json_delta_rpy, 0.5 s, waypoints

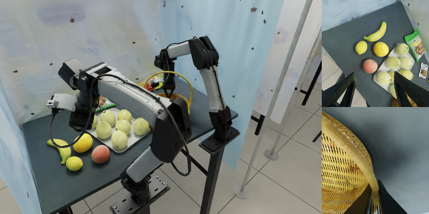R 377 -243 71, -6 6 -100, 75 -65 -8, 8. L 231 299 260, 52 15 -84, 73 -58 35, 65. Camera -384 459 719, 62 -53 -58, -65 -76 -1

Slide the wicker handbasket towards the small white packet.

{"right": {"position": {"x": -2.7, "y": -5.6, "z": -3.8}, "rotation": {"roll": -0.2, "pitch": -0.3, "yaw": 0.1}, "grip": 0.06}, "left": {"rotation": {"roll": 0.0, "pitch": 0.1, "yaw": 0.1}, "grip": 0.65}}
